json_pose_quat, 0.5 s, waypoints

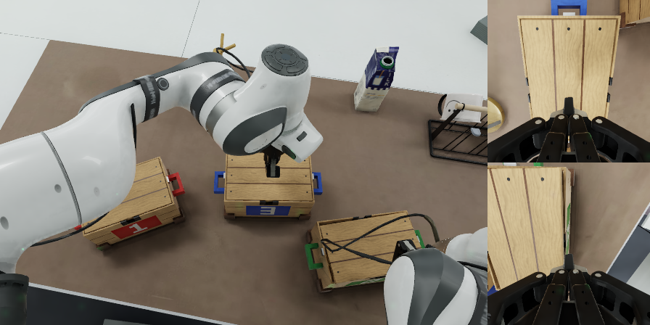R 298 -272 175, 4 13 -99, -94 -33 -8, 0. L 500 9 175, 0 0 -100, -99 -17 0, 0. Camera 147 0 880, 44 9 -89, 19 -98 -1
{"right": {"position": [0.298, -0.272, 0.175], "rotation": [0.063, -0.816, 0.574, 0.021], "gripper": 0.000}, "left": {"position": [0.500, 0.009, 0.175], "rotation": [0.001, 0.765, -0.644, 0.000], "gripper": 0.000}}

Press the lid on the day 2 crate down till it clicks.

{"right": {"position": [0.289, -0.270, 0.136], "rotation": [0.002, -0.809, 0.588, 0.002]}}
